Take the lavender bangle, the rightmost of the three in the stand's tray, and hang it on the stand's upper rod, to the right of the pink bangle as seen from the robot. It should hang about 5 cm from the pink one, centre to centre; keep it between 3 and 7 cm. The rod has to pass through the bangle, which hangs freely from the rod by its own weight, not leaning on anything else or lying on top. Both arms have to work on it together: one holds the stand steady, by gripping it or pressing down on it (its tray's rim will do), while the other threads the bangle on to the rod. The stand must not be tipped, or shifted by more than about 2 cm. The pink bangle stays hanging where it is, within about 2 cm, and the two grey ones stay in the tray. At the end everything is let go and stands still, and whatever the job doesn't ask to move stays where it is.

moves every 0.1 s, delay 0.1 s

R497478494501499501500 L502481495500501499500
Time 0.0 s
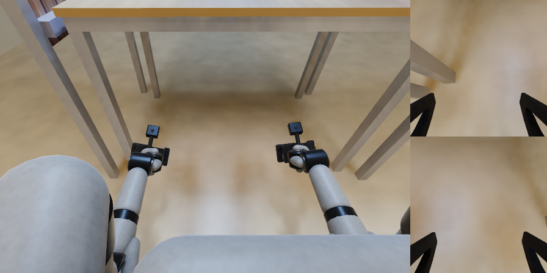C546 R586659384514566574598481499089e573605266 L446661383490567573598520494089e453606266

R492455489502498503500 L501462489501502499500
R491443488504497503500 L500453487502503498500
R495448485502498502500 L498457485
R493454482501498502500 L499461483499502499500
R492452483502497503500 L501458485500503498500
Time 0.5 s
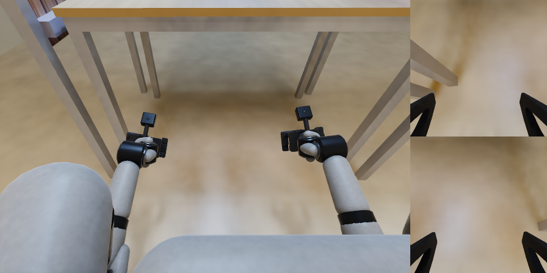C546 R582634379509563577599484501089e576606260 L449640378495566575598517492089e449606260

R492449485502497503500 L499456486500502498500
R492449485502497503500 L501457487501502498500
R491448486502497503500 L503457487501503498500
R492446487503498502500 L502458486500503498500
R492443490503498502500 L503456487500503498500
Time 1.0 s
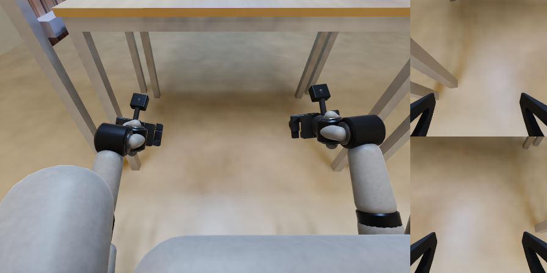C546 R579609371503561579599489505089e579605260 L450617371501564577598512488089e445605258

R492443492503497503500 L503454489501502498500
R492441495504497503500 L503451491502502499500
R496441495503499500500 L503451492501503498500e478474510
R495441498 L500450494
R496439501505496501500 L498448495501501501500
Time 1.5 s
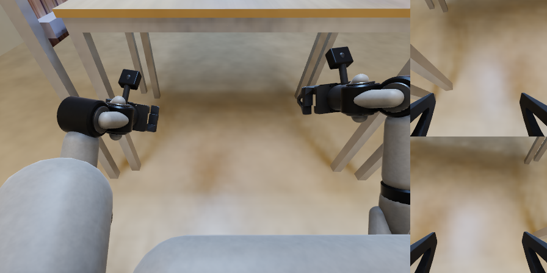C546 R575582367497558582599493509089e584599269 L453595365509563577598507483089e439600261

R498458500502498501500 L499464498
R499480498499502500500 L495483500
R498473499499500500500 L499477498499500500500
R496474497499500501500 L499479498
R497459501502499501500 L500464500501501499500
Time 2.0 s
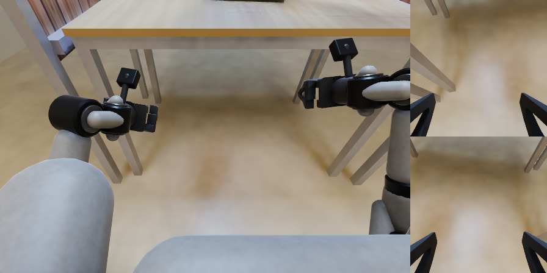C546 R574579367494556582599494511089e584598271 L453595364510563577598508482089e435599260

R498469500500500500500 L500473499
R499482498500502499500 L497486500
R498469499500500501500 L497476500
R496474497500500501500 L499478499
R497458501502499501500 L499463501501501500500
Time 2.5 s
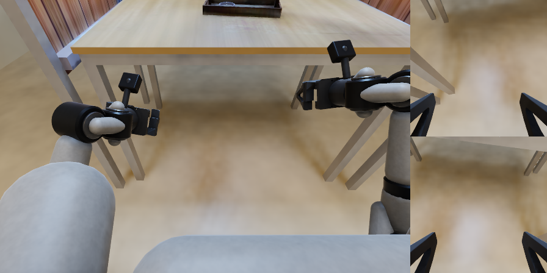C546 R573580367493556582599495512089e584599270 L454597364512562578598506480089e434599258

R497469500501500501500 L499473501
R497482498501501500500 L498486500
R497469500501500501500 L500475500500501499500
R498475498 L499479499
R498481499502501499500 L498484501
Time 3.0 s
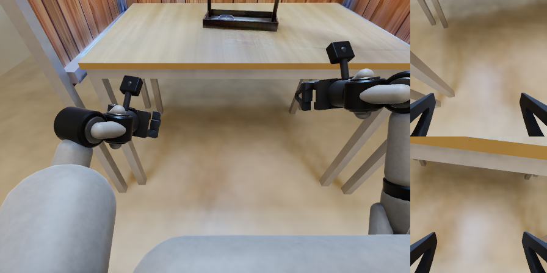C546 R572579367491556582599496513089e584598270 L454598364513561578598506479089e433599256

R498470500501500500500e504466492 L500476500e503468494
R498476498e507462485 L500479499e503464490
R497481499502501500500e512462476 L498484502e503463486
R498470499501500501500e507460487 L498473501500501500500e505463491
R497476496500500500500e508460483 L499480498e505463489
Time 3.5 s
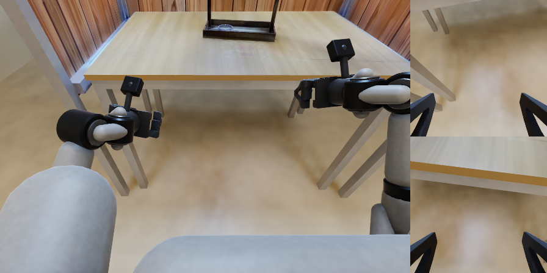C546 R571581368491555583599497513089e585599269 L456601364514560579598505479089e433599255

R496457501502499501500e504457496 L498464501501501500500e505461495
R498469499e507459487 L500473501e504462491
R498481498502501500500e513460476 L499485500e504463486
R498470499501500500500e507459487 L500474500500500499500e505462491
R497477497e507460484 L499480498e505462490
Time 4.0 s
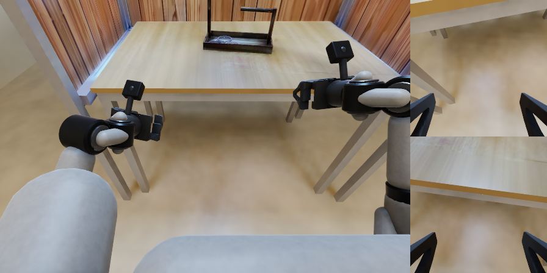C546 R571581368490554584599498514089e586599268 L457603364517559579597503477089e433599253

R497480498502501500500e511460477 L497484502e504462488
R497470499501500500500e506459487 L498474501500500500500e505462492
R497476496500501500500e507459484 L499480498e505462491
R496458501502499501500e504457496 L500464501501501500500e505461496
R496470499e507458487 L500472501e504461492
